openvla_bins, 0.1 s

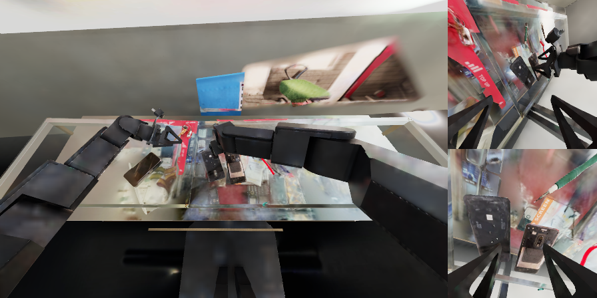R 4 25 642, 2 51 86, 93 -33 18, 69. L -200 -26 575, 76 31 57, 62 -8 -78, 99. Base. Camera 611, -2 -51 -86

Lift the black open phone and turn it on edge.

133 124 130 129 131 133 211 128 128 128 128 128 128 255 128 128 128
